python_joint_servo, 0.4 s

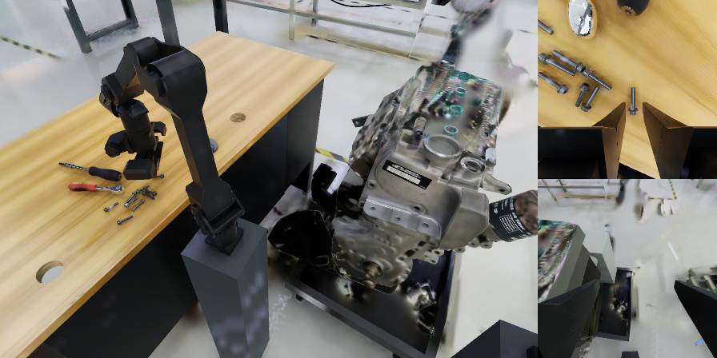R joints -1 71 73 -44 0 1, 354 -315 276, 75 -1 -66, -3 -100 -1, 86. L joints 71 97 57 -51 0 -46, 89 572 30, 1 0 -100, 89 46 1, 19. Camera -325 40 618, 62 31 -72, 43 -90 -1
right.servo_j([-0.012, 1.232, 1.269, -0.759, 0.003, 0.018])
right.gripper.move(0.086)
left.servo_j([1.248, 1.684, 1.001, -0.887, 0.005, -0.799])
left.gripper.move(0.019)

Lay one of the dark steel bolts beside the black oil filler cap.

left.servo_j([1.250, 1.713, 0.970, -0.832, 0.010, -0.798])
left.gripper.move(0.020)
